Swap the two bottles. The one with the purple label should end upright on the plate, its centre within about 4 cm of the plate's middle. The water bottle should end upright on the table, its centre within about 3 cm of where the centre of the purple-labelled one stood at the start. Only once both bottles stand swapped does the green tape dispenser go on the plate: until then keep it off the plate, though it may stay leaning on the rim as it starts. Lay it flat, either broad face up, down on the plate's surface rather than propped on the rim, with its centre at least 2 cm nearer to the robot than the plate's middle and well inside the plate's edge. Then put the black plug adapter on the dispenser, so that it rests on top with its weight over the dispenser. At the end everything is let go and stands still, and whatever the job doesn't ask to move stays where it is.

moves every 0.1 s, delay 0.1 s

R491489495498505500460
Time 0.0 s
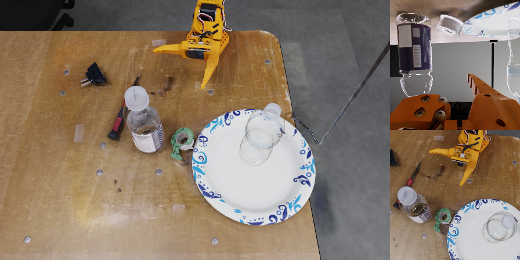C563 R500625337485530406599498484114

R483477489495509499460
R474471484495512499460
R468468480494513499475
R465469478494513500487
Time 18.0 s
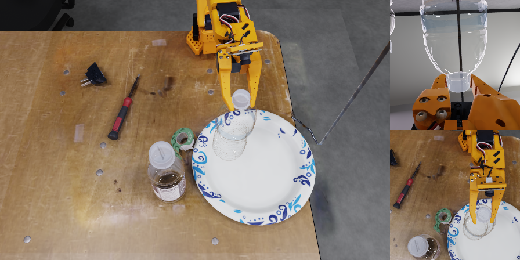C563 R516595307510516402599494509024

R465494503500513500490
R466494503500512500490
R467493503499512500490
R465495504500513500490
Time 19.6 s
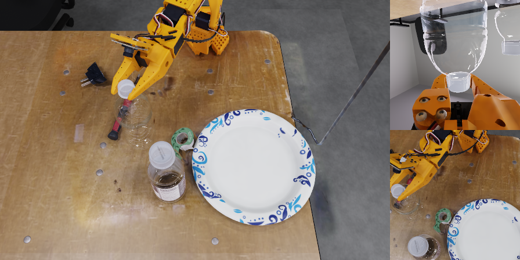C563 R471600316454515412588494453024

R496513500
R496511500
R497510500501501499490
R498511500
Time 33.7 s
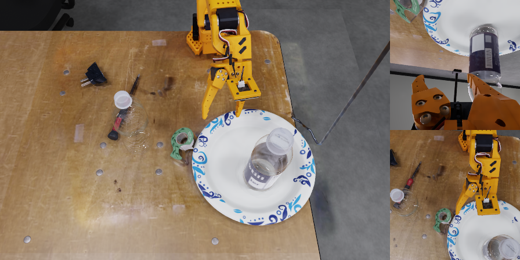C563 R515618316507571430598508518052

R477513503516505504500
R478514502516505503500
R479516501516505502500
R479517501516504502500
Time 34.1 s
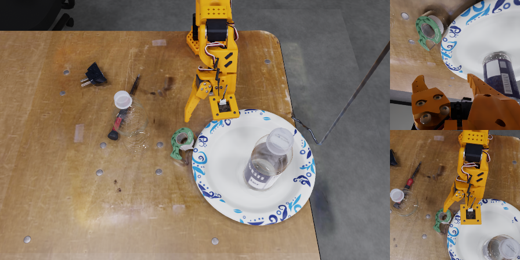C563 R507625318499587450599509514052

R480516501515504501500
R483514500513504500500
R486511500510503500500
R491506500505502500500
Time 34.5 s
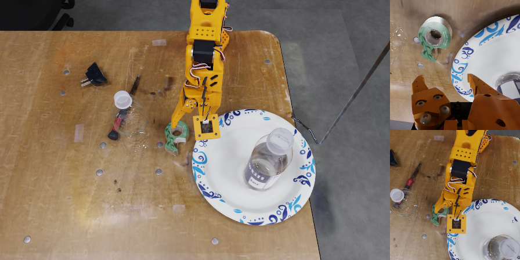C563 R500632318497595470599507511052

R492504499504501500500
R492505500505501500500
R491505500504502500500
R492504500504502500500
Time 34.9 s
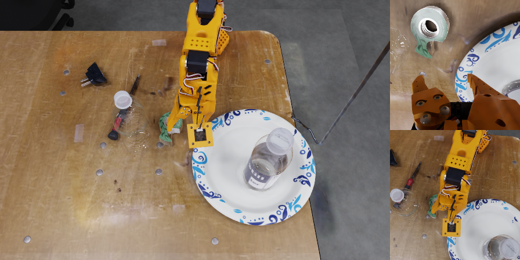C563 R498635318497597477599505510052

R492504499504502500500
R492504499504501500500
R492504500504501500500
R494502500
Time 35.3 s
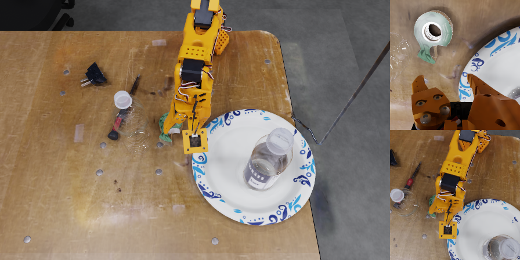C563 R496638318498599484599504510052

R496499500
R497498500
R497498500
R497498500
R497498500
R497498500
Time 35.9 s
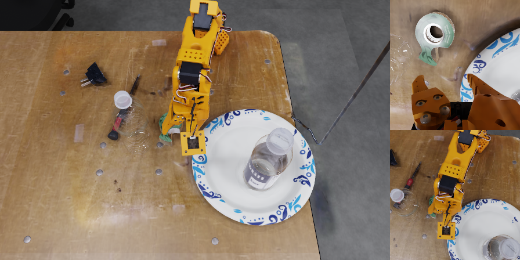C563 R496638318498599486600504509052

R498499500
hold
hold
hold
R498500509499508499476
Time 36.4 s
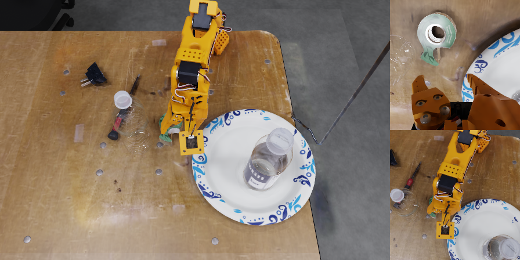C563 R495638319498599486600504509052

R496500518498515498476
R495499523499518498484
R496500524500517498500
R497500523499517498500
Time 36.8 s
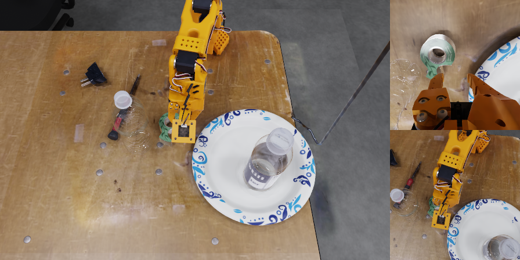C563 R494638326497599487600502491029

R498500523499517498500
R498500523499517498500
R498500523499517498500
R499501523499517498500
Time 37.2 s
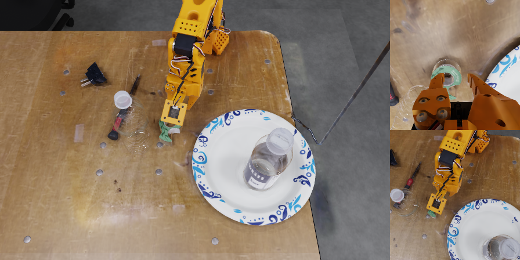C563 R493639336496599487595499468028

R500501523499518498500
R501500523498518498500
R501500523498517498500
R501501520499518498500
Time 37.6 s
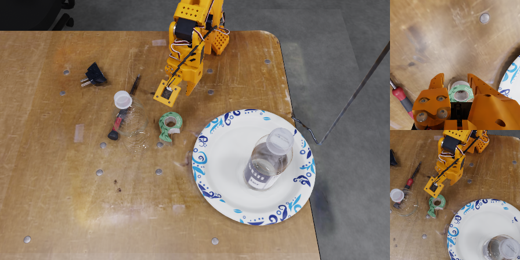C563 R493639346496599487584497446028

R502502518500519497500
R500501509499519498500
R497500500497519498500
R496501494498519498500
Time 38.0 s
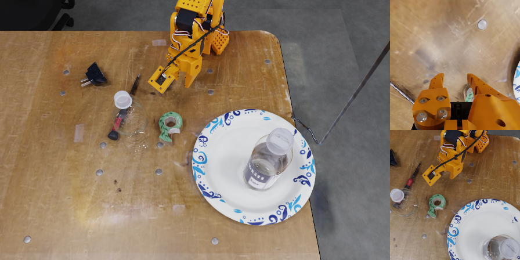C563 R494639351495599486567493426028

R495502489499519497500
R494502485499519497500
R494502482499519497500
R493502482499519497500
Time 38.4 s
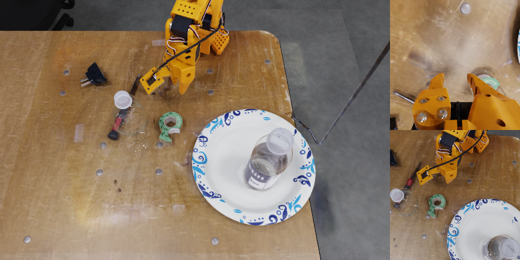C563 R492640347495599487544490411028

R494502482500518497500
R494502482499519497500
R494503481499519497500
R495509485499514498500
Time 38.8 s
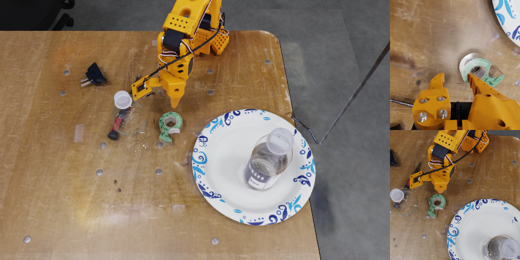C563 R488640338494599485518487403028

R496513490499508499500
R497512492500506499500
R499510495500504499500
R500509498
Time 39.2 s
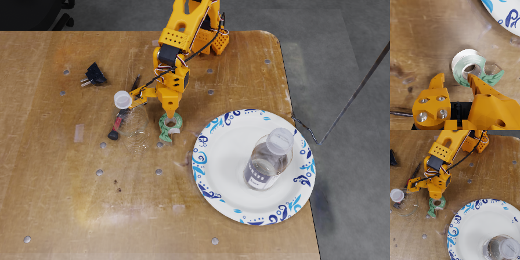C563 R487644335495599487507487401028

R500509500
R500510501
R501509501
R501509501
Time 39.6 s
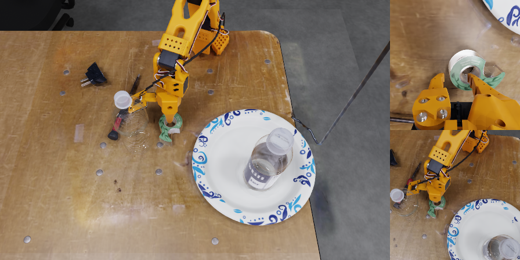C563 R487647334494599485507486401028

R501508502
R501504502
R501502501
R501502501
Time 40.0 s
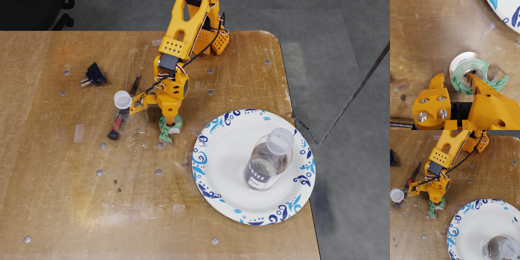C563 R487649334494599485507486401028

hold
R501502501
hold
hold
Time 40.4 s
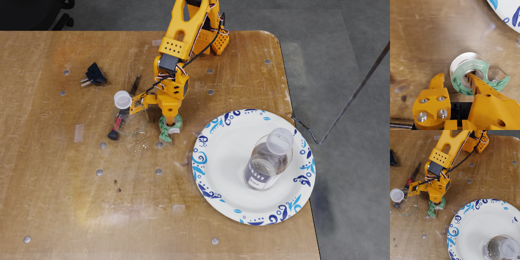C563 R487649334494599486506486401028

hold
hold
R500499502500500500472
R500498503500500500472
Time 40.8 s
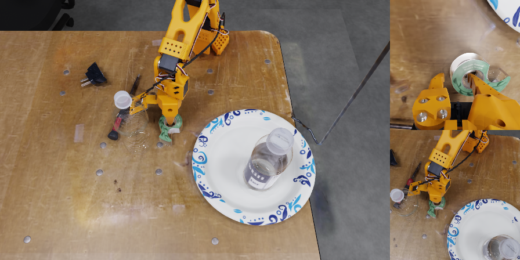C563 R487649334494599486506487401024

R500498502499500500481
R500499502500500500481
R500492500500500500481
R500485500
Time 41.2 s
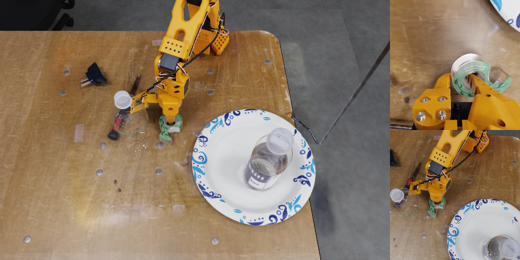C563 R487649335495599487505488401020

R499476498
R498470497497500501490
R498479497496500502490
R498491497497500501490
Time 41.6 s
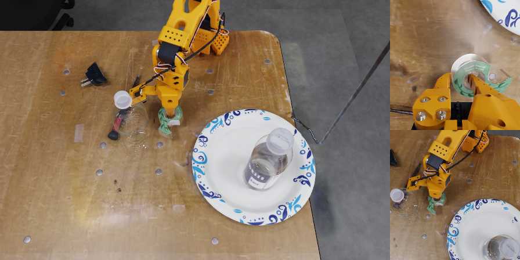C563 R487642336495599488505489401020

R499496498
R499497499
R500497499
R499497499
